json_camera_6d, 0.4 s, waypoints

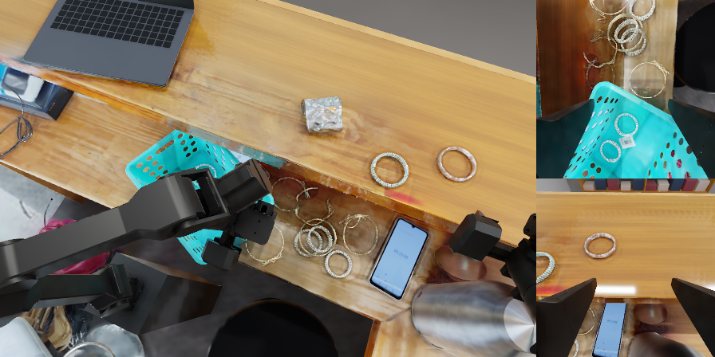R 376 76 498, 28 -45 85, 93 34 -13, 86. L -36 81 632, 34 20 92, -35 93 -7, 86. Camera 779, 0 -35 -94
{"right": {"position": [0.376, 0.076, 0.498], "rotation": [0.230, -0.827, -0.514, 0.933, 0.338, -0.126], "gripper": 0.086}, "left": {"position": [-0.036, 0.081, 0.632], "rotation": [0.872, 0.296, -0.390, -0.350, 0.934, -0.073], "gripper": 0.086}}

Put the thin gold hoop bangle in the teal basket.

{"right": {"position": [0.376, 0.076, 0.498], "rotation": [0.230, -0.826, -0.515, 0.933, 0.338, -0.126], "gripper": 0.086}, "left": {"position": [-0.001, 0.113, 0.624], "rotation": [0.768, 0.515, -0.381, -0.574, 0.817, -0.052], "gripper": 0.086}}
